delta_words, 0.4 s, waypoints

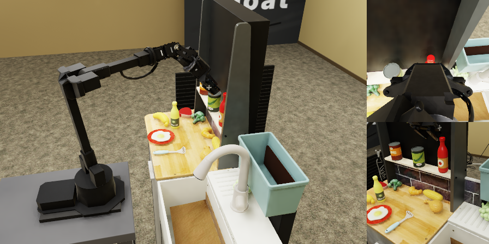R 85 397 834, 69 72 8, 11 0 -99, 36. Camera 661, 0 53 85, 100 1 0

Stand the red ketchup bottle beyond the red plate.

R right 1 near 1 tipaway 0 open 1
